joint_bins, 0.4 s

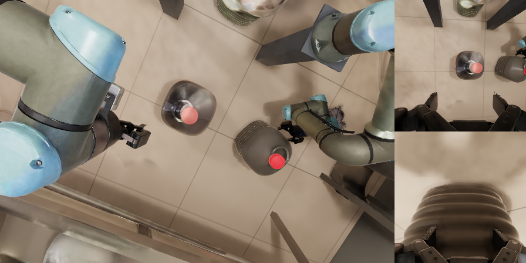R joints -55 21 84 -213 -120 55, -380 -575 155, -52 24 -82, -41 -91 -1, 88. L joints 267 -95 101 -96 -84 -3, -461 170 988, 0 -12 -99, 0 -99 12, 87. Camera -314 85 1531, -18 -14 -97, 43 -90 5

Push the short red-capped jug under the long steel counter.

125 128 127 128 129 125 255 128 128 128 128 128 128 253
